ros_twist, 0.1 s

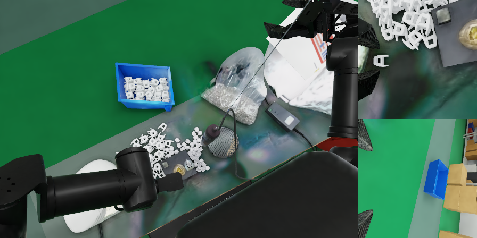R 496 -432 237, 76 32 -56, 39 -92 -1, 95. L 207 183 29, 4 17 -99, -97 24 0, 36. Camera 171 38 981, 20 -10 -98, -45 -89 0

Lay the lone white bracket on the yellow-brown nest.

right_twist: {linear: {x: 0.000, y: 0.000, z: 0.000}, angular: {x: 0.00, y: 0.00, z: 0.00}}
right_gripper: {position: 0.095}
left_twist: {linear: {x: -0.005, y: 0.004, z: -0.025}, angular: {x: 0.00, y: 0.00, z: 0.00}}
left_gripper: {position: 0.037}
